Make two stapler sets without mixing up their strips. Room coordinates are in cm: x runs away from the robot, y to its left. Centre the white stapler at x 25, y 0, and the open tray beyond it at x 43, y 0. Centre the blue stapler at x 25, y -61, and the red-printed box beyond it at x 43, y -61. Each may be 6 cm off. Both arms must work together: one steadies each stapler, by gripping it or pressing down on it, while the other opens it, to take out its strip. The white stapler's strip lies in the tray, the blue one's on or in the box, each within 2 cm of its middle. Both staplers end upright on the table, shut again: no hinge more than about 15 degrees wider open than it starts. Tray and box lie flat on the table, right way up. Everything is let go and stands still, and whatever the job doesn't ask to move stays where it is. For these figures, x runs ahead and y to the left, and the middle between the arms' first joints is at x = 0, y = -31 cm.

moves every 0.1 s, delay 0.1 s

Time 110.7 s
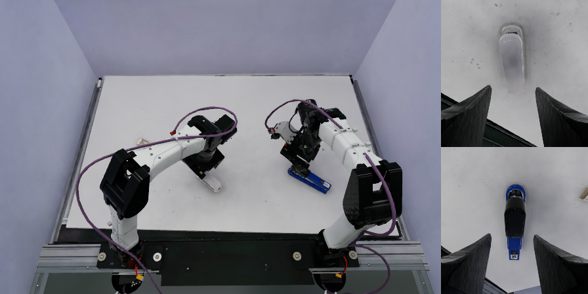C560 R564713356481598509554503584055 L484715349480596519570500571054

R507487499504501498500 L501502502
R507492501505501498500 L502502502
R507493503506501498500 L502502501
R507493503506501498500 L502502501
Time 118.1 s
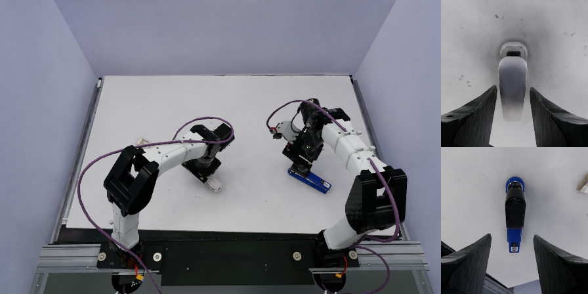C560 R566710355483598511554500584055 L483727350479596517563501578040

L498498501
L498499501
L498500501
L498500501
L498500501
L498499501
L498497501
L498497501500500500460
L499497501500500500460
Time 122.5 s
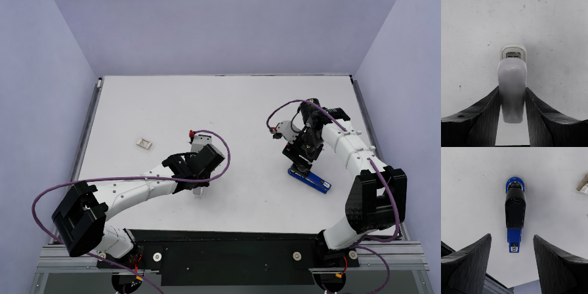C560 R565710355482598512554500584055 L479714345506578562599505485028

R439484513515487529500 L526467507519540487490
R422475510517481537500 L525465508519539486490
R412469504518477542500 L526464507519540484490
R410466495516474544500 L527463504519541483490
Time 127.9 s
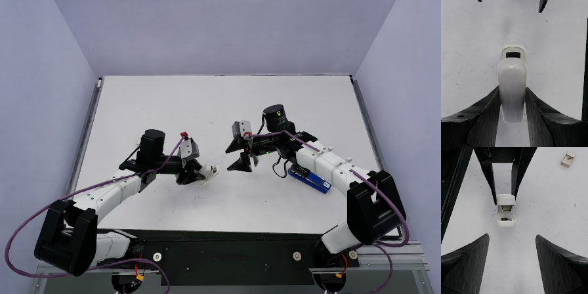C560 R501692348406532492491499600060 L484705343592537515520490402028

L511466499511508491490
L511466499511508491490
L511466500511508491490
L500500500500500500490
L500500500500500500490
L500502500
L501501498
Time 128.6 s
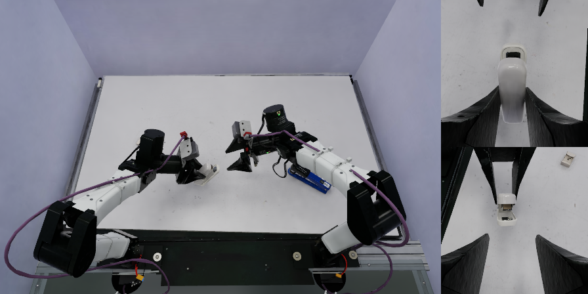C560 R501692348406532492491499600060 L484704344592536516520492402028

L502501497
R499502497 L502501497
R498505492498498500500 L502500497
R498506490498497500500 L502500497
R498506490498497500500 L502500497
R499506491498498500500 L502500497
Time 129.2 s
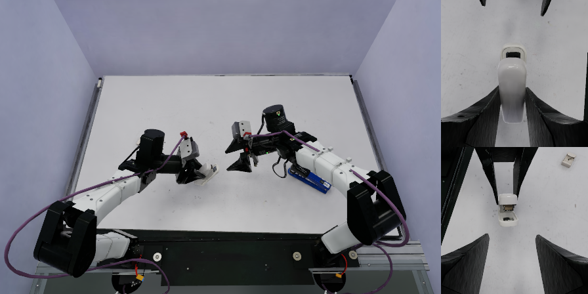C560 R501692348406532492491499600060 L484704344592536516520492402028

R500506492498498500500 L502500497
R500506492 L502500497
R500506492 L502500497
R500506492 L501500497
R500506492 L501499497
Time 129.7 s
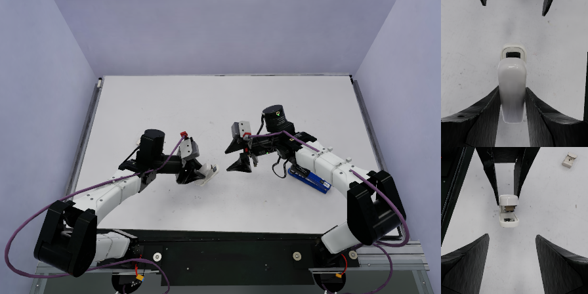C560 R501692348406532491491499600060 L484705344592537516520491402028

R500506492 L501499498
R500505493 L501499498
R500502495 L501498498
R499499498 L501498497
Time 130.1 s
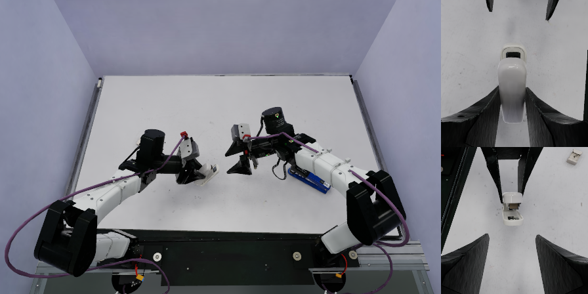C560 R501693346406533490490501599060 L484705344592537516520491402028

R499498499 L501498497
R499498500 L501498498
R499498500 L501498498
R500498501 L502498498
R500498501 L502498497
R500498501 L502498498
R500498501 L501498498
R500498501 L501498498
L501498498
R500498501 L508477496507507493490
L515457494513513488490
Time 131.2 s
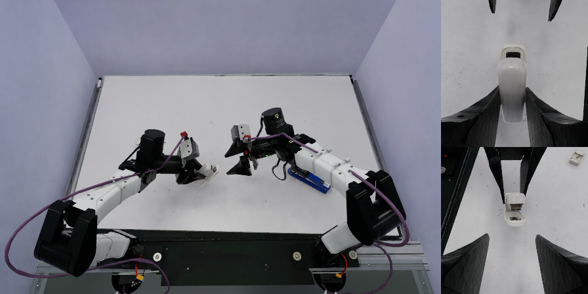C560 R501693346406532489489502599060 L484705344592537516520491402028

L518443492518517485490
L520431492523519483490
L516439495521515485490
L511456496517511489490
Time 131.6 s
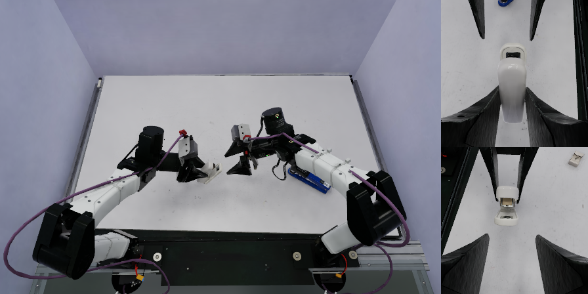C560 R501693346406532489489501599060 L487696342596527508509497400028

L504484500507504496490
L500503504501498501490
L497513505498495504490
L495521506495493506490
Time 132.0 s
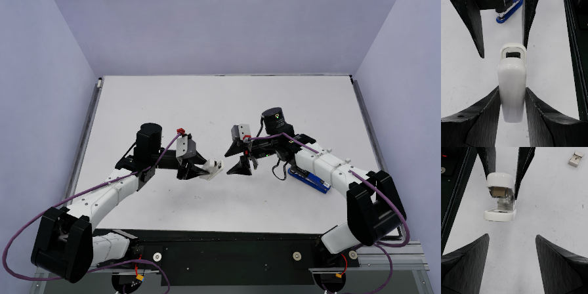C560 R501693346406532489489501599060 L488692341597523506505501400028

L495519505496494505490
L496515504497496504490
L497508503499497503490
L498504502
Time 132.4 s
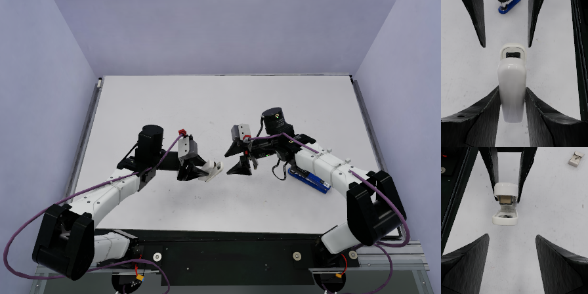C560 R501693346406532489489501599060 L487696342596527508509498400028

L499503502
L499502502
L499502502
L499502502
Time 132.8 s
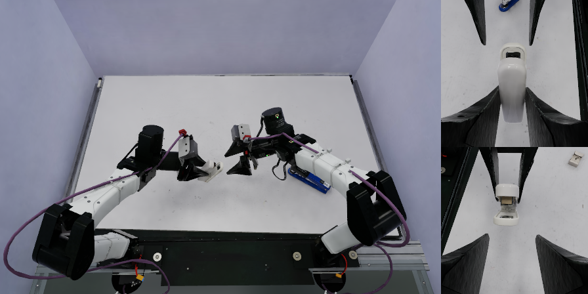C560 R501693346406532489489501599060 L487696342596528509510498401028

L499501502
L499501502
L499501502
L499501502
L499501502
L499501502
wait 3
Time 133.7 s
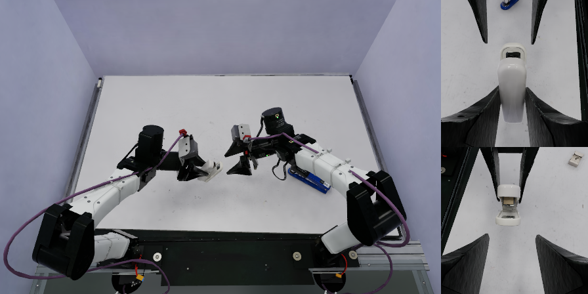C560 R501693346406532489489501599060 L487697343595528510511498401028

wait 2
R494502497
R488505494500501500500
R481507493499501500494
R477511493499502499494
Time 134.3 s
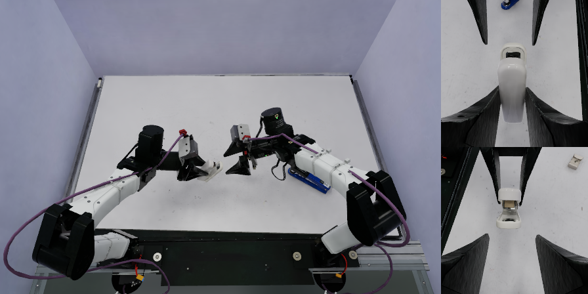C560 R499693345406531488488500599060 L487697343595529510511498401028

R480510498499503499492
R484511503499504498500
R491514505498504497488
R495515505498504497488
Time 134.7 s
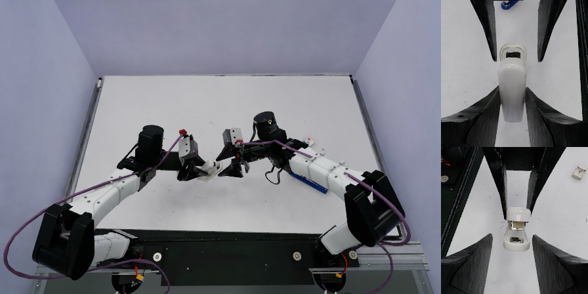C560 R494692342405529488487499599050 L487697343595529510511498401028

R497514504498504497488
R497513503498503497488
R498513502497503497488
R498513501497502497488
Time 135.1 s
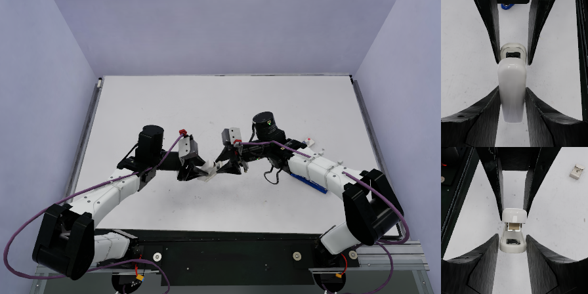C560 R493693343405529489488498599034 L487697343595529510511498401028

R498513500497502497488
R498513500497502497494
R498513500497502497494
R498513500497502497494
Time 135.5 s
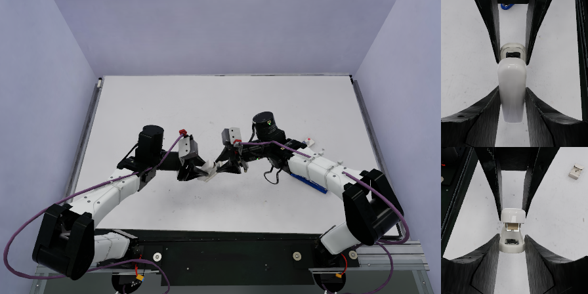C560 R493693344405529489488498599032 L487697343595528510511498401028

R498513500497502497504
R498513500497502497500
R499511501497502497500
R500509501498502497500 L501496502
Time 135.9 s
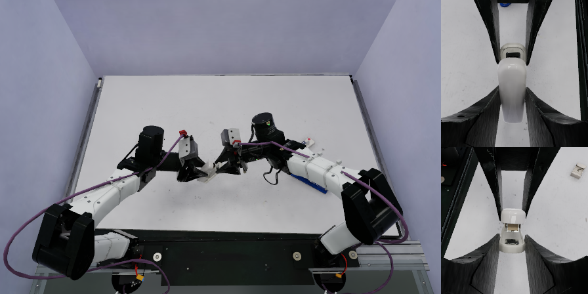C560 R493694343405529489488499599032 L487698342595530510511497401028

R501508502499502497500 L502495502
R501508502499502497500 L502495502
R501508502499502497500 L502495502
R501508501498502497500 L502495502
R501508501498502497500 L502495502
R501507501499502497500 L502495502
R501508501499502497500 L502495502
R501507501498502497500 L502495502
R501507501498502497500 L502495502
R501507501498502497500 L502495502
R506515502498502498508 L502495502
R511522502498502499500 L502495502
R515532502498502500500 L502495502
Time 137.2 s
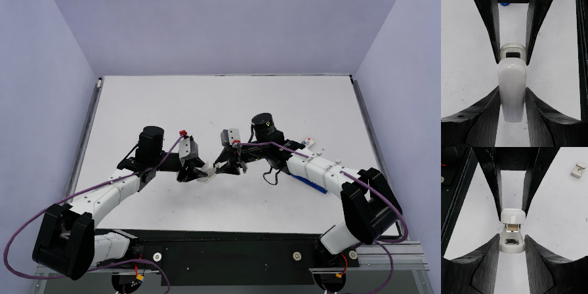C560 R493694343405529490489499599032 L486698343595530510512497401028

R517539501 L502495500
R512542499497499501500 L501496498
R507540497498498502500 L501498497
R501537496500497504500 L500499497
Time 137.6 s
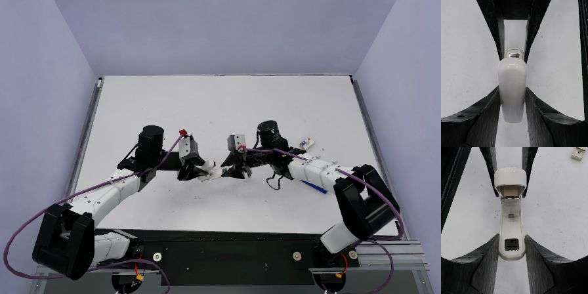C560 R497707344405529492492502600032 L487697343595528511511499401028

R497532497501497505500 L499501498
R492528499501498505500 L497503500
R488529498500499505500 L496504499497499501490
R485528497499499504500 L496505499497499502490
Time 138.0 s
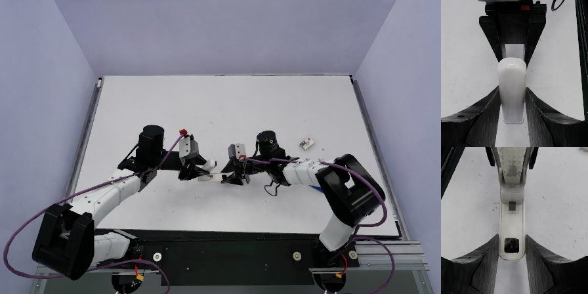C560 R496716344404525491490500600032 L488696343596527510510500401028

R483527496498500503500 L496505498497500502490
R486521496 L496506498497500502490
R490516497 L496505498497500502490
R496510498 L496505498497500502490
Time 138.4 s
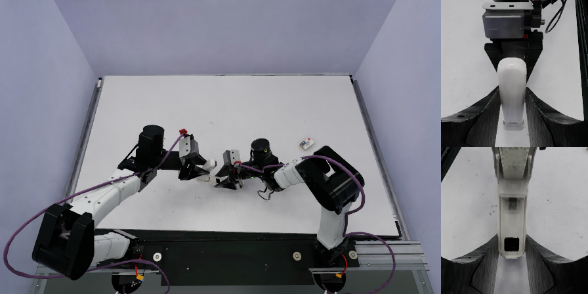C560 R491722343403521490489499599032 L488696343596527510511500401028

R499508498 L496505498497500502490
R500507498498500499519 L496505498497500502490
R501507498498500498519 L496506498497500502490
R501506498499500499514 L497506497497500502490
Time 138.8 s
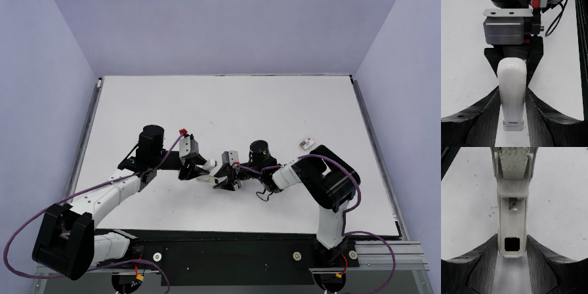C560 R490724343403521490490500599043 L488696343596526510511500401028

L497506497497500502490
L497506497497500502490
L497506496497500502490
R500489501 L497506496497500502490
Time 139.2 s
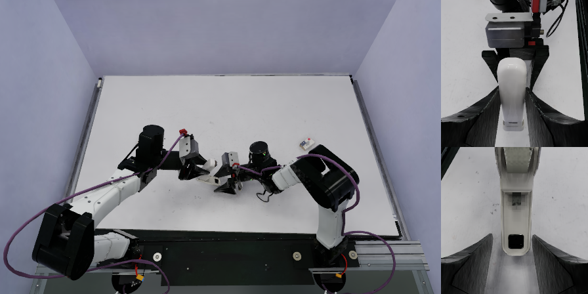C560 R490725342403522490490501599051 L488695343596526510511500401028

R500479501 L497506497497500502490
R503462502 L497506497497500502490
R506444503501500499500 L497506497497500502490
R510432505502500499495 L497506497496500502490
R513429507502500499495 L496506497497500502490
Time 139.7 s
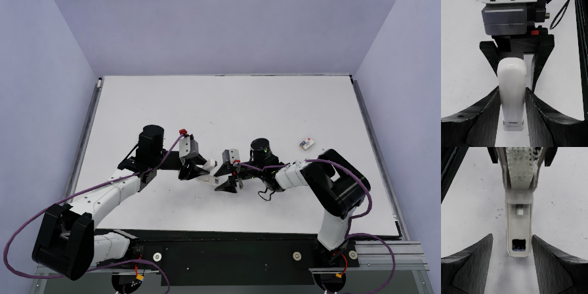C560 R491717342403522490490502599050 L488695343596526510510501401028

R517435505500500497495 L497506497496500502490
R520443502498499496500 L497506497496500502490
R511461498497498495495 L497506497496500502490
R503476495497498496500 L497506497496500502490
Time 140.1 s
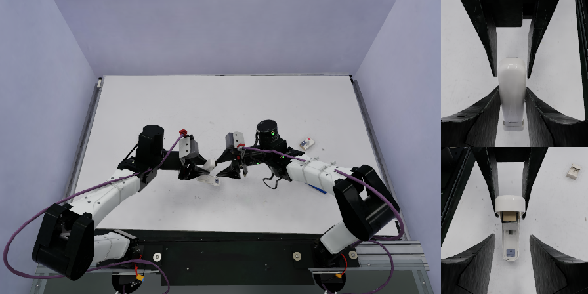C560 R493696345403523492492499600044 L488695343596526510510501401028

R496492493497498497500 L497506497496499502490
R493499493498498498500 L497506497496499502490
R493496497 L497506497495499502490
R496495501 L497506497496499502490
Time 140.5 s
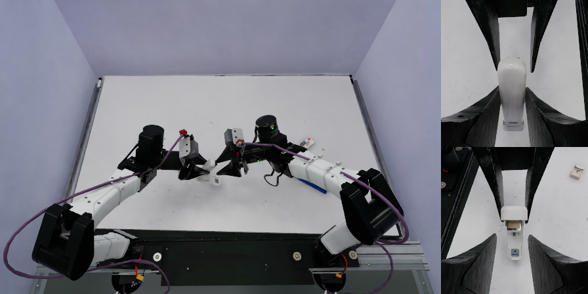C560 R493694343404525490490502599041 L488695343596526510510501401028

R498494504 L496506497496499502490
R499493504 L497506497496499502490
R499493504 L497506497495499502490
R499493504 L497506497495499502490
R499493504 L497506497495499502490
R499493504 L496506497496499502490
R499493504 L497506497496500502490
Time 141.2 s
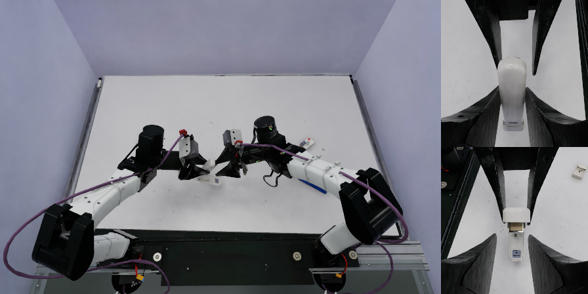C560 R493694343404525489490502599041 L488695343596526510510501401028

R499495503 L497506497496500502490
R500498502 L497506497496499502490
L497505498496499502490
L497505498497499501490
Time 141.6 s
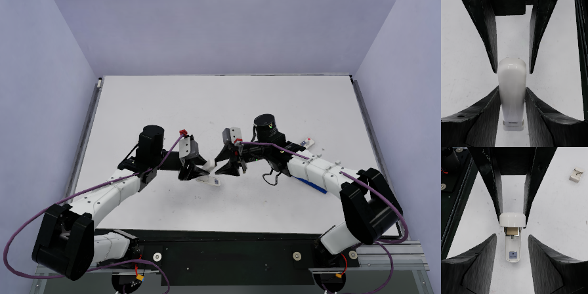C560 R492693343404525490490501599041 L488696343596527510510500401028

L497505498497499501490
L497504498497499501490
L497505498497499501490
L497505498497500501490
L497505498497500501490
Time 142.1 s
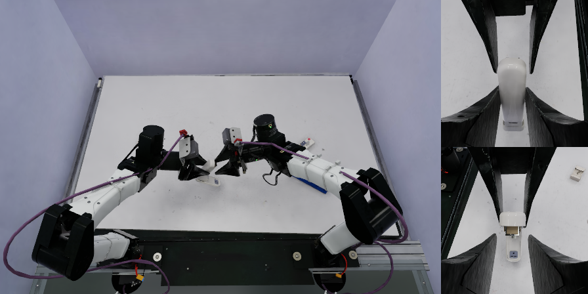C560 R492693343404525490490502599041 L488696343596527510510500401028

L497505498497500501490
L497505498497499501490
L497505498497499501490
L498505498497500501490
L498505498497500501490
R498500500 L498505498497500501490
R495500500 L498505498497500501490
R493501501 L498505498497500501490
R491501501 L498505497497500501490
R492500499 L498505497497500501490
R493497498 L498505497497500501490
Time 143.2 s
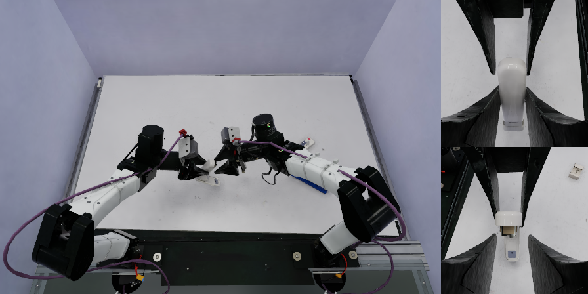C560 R491694344404526490491502600041 L488696343596527510510500401028

R494495497 L498505498497500501490
R495495498 L498505497497500501490
R495495497 L498504498497500501490
R495496497 L499504498497500501490
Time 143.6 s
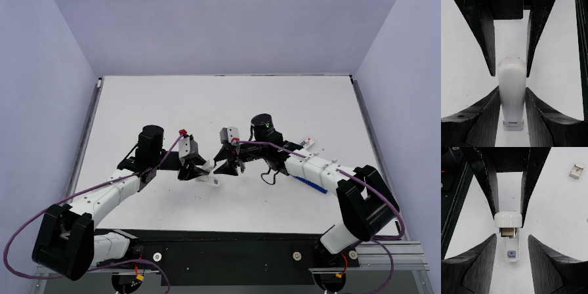C560 R491694344404527490491502600041 L488696343596527510511500401028

R495496497 L499504498
R495495497 L499503498
R495496497 L499503498
R495496497 L499503498
R495496497 L499503498
R495496497 L499503498
R495496497 L499503499
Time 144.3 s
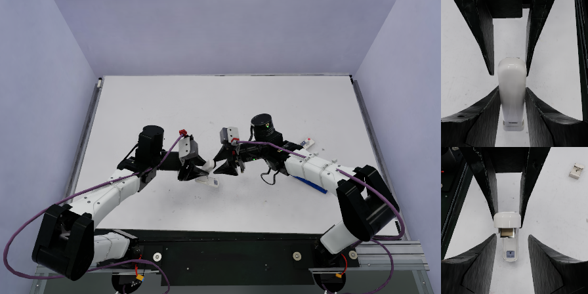C560 R491694344404527491491502600041 L487696343596527510511499401028

R496496498 L499502499
R498497499 L499502499
L500502499
L500502499
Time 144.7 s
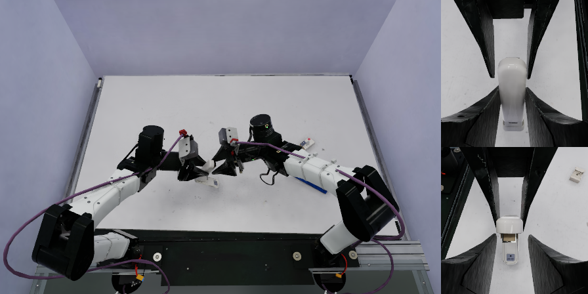C560 R490694344404526490490501599041 L487696343596528510511499401028

L500502499
L500502499
L500502499
hold
L500502499
hold
R500500500500500500494
R500499500500500500494
R500500500500500500488
R500500500500500500488
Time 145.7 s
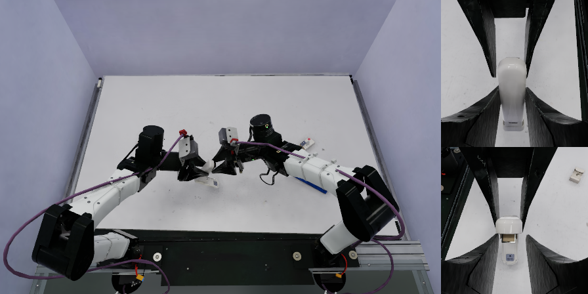C560 R490693344404525490490501599034 L487697343596528510511498401028

R500500500500500500488
R500499500500500500488
R500499500500500500488
R500500501501500500489
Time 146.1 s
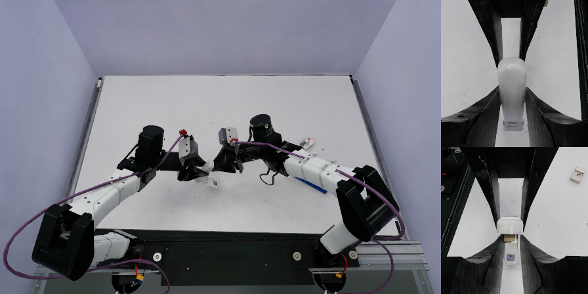C560 R490693343404525489489502599018 L487697343596528510511498401028

R501500502501501500492
R501500502501501500495
R501500502501501500495
R501500502501501500504
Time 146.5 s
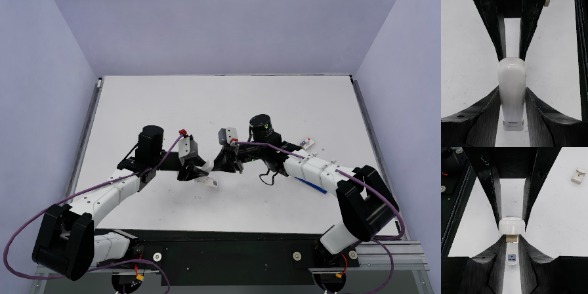C560 R489693343404525489489502599016 L487697343596528510511498401028

R501500502
R501500502
R501500502
R501500502
R501500502
R501500502
hold
R506504502500501501508
R511508502500502501500
R515513501500502502500
R518516500
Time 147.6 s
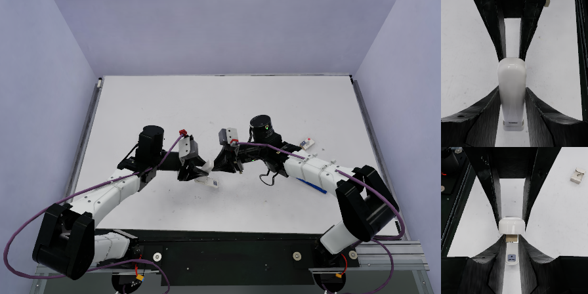C560 R490694343404524490490501599016 L487697343595528510511498401028

R519520500499501502500
R518522499
R516524499
R514526499499500501500
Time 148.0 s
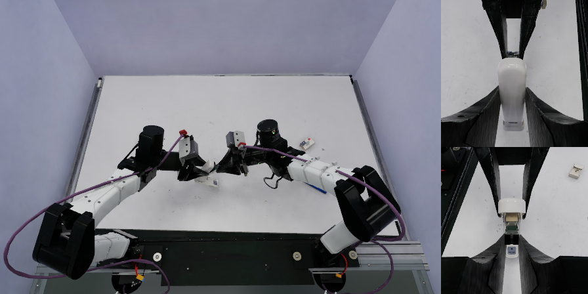C560 R494698344403522491491501600016 L487697343595528510511499401028

R512528499
R511532499498499501500
R509535498497500500500
R507536497497500500500
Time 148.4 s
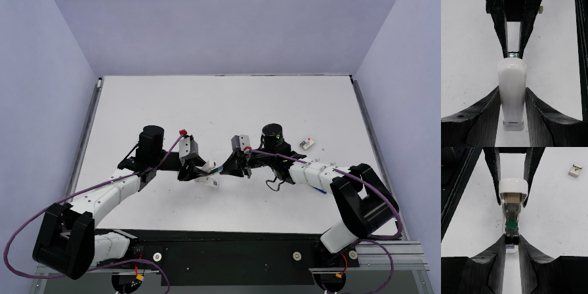C560 R497703344402518490490498599016 L487697343595529510511498401028

R505533497496500499500 L500498500
R503528497497500499500 L500497500
R503521497497500499500 L501496500
R503518496497501498500 L501496500
